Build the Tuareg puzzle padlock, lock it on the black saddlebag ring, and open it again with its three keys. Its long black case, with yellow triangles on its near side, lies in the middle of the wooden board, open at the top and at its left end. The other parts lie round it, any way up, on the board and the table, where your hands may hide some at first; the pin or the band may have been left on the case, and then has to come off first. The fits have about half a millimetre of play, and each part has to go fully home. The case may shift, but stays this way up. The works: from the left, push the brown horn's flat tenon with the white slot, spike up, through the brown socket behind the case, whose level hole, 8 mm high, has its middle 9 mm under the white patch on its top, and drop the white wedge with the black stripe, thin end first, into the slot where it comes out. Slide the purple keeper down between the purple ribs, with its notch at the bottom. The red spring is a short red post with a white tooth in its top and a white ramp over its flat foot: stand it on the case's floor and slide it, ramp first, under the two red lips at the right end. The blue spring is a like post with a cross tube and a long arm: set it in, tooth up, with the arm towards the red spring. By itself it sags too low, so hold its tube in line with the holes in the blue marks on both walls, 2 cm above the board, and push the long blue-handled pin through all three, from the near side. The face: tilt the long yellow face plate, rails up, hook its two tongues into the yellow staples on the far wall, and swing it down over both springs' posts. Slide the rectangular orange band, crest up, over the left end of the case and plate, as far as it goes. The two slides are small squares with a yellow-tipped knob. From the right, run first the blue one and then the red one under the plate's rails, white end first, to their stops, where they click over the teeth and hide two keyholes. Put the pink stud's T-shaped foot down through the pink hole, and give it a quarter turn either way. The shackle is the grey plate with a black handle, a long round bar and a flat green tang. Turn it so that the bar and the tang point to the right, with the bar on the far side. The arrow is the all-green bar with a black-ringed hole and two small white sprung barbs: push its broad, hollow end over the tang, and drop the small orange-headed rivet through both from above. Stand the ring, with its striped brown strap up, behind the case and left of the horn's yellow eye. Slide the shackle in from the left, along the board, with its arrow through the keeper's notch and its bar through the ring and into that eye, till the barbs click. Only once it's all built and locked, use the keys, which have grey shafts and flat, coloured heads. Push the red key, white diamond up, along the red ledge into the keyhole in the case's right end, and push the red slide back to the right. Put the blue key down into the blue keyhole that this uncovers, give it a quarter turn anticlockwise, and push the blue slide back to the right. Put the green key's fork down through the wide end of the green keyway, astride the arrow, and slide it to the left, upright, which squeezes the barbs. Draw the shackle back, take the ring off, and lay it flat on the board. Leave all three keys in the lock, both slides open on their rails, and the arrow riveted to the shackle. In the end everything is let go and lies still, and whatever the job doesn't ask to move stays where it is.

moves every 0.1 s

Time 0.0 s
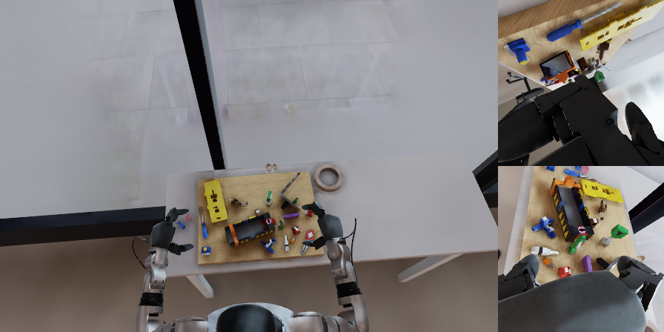C561 R540757336423558528499456590095e565745263 L448757334588538530487458590095e428750259

L507502501501506505460
L513504502501511511460
L518507502501516515460
L519508501501516516460
L519509501501516516465
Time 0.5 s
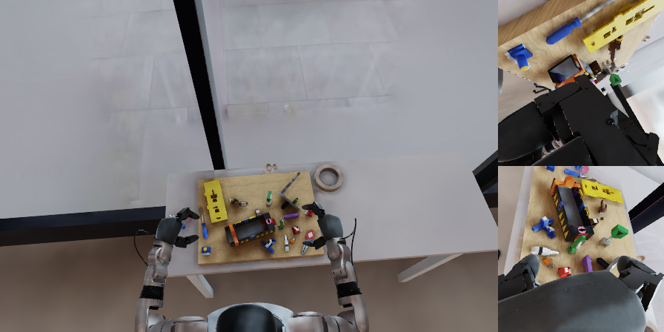C561 R540757336423558528499456590095e565745263 L454758335585551516510456589043e427748263

L519508501501516516478
L518508501501517516489
L518509500501517516500
L518509500501516516500
L518509501501516516500
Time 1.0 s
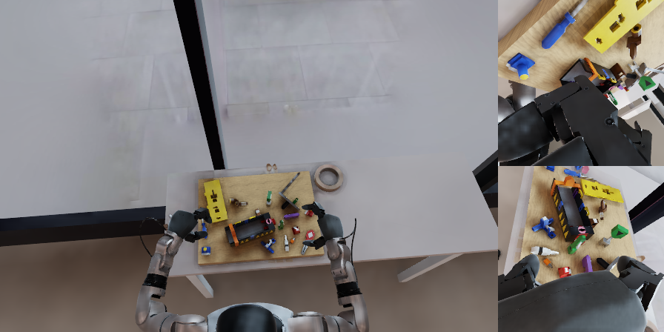C561 R540757336423558528499456590095e565745263 L462761335572569498541459581027e428745271

L518508501501516516500
L518508501500516516500
L518508501500516516500
L518508502501516516500
L518509502501516515500
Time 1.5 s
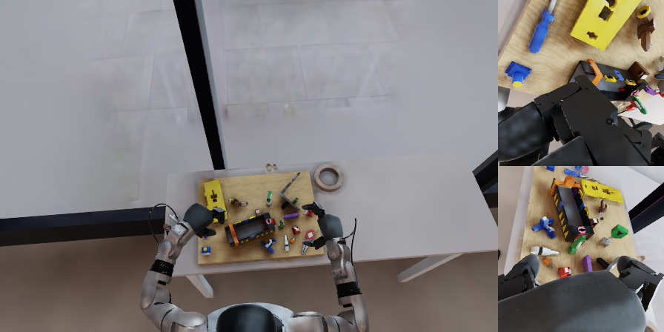C561 R540757336423558528499456590095e565745263 L470764336552584484568471567027e431743280

L518509501501516515500
L517508501501516516500
L517507501501516516500
L510505501501510511500
L509505501501509510500
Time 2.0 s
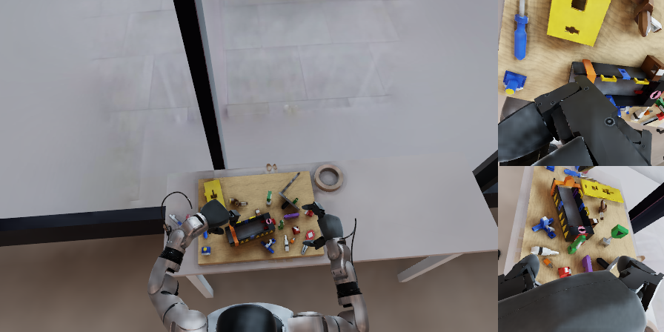C561 R540757336423558528499456590095e565745263 L477767337530593476585485550027e436740288

L510503502501509509500
L511502503501510509500
L506502502500506506500
L505502502500505506500
L507500502501505506500
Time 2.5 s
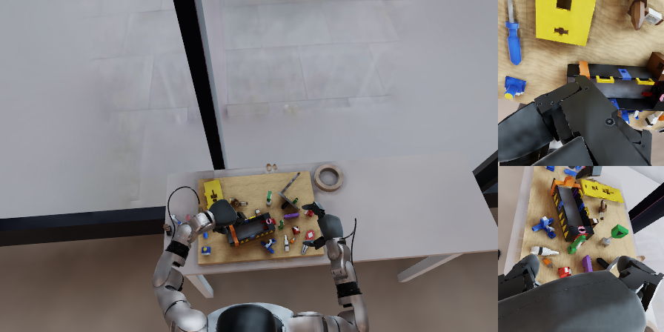C561 R540757336423558528499456590095e565745263 L481769337517595474591495540027e439738291

L509499503502507507500
L508500502501507507500
L507500502501506506500
L504500502501503504500
L502498502
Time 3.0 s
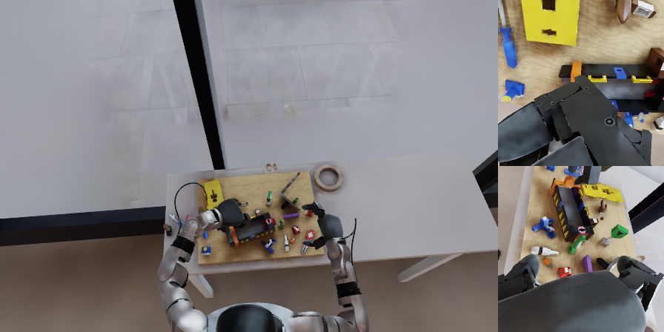C561 R540757336423558528499456590095e565745263 L483770337507596474595502533027e442737294

L501497502
L501496502
L502496502
L502496502
L501497502
